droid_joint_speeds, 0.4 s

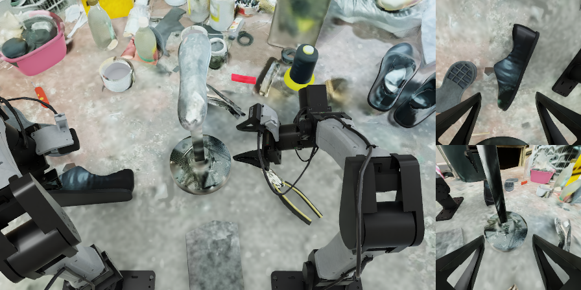R joints 3 92 53 -31 -65 -68, 298 -61 136, 9 92 -39, 99 -11 -2, 79. L joints 36 87 76 -81 12 98, 221 350 156, 9 -18 -98, -88 -47 1, 89. Camera -118 -1 881, 48 -1 -88, 0 -100 1

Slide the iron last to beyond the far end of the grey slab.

[-0.01, 0.00, 0.00, -0.01, 0.02, -0.01, 0.18, 0.00, 0.00, 0.00, 0.00, 0.00, 0.00, 0.08]
